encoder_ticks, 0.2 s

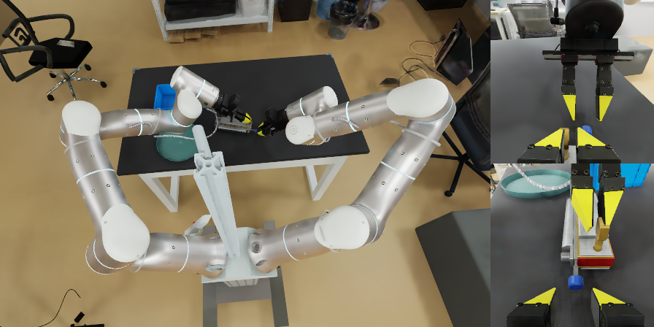R joints 11 -36 -3 129 -9 85 -61, 555 -158 33, 18 68 -71, 97 -26 -1, 30. L joints 6 -62 -10 93 2 53 97, 598 -93 75, -21 -78 -59, -97 26 0, 9. Camera -173 -29 1036, 48 -3 -88, -9 -100 -2
2173,1636,2011,3514,1944,3014,1349,30,2116,1341,1937,3107,2074,2652,3157,9

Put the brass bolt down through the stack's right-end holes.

2173,1636,2011,3514,1944,3014,1349,30,2118,1336,1938,3107,2075,2656,3160,0
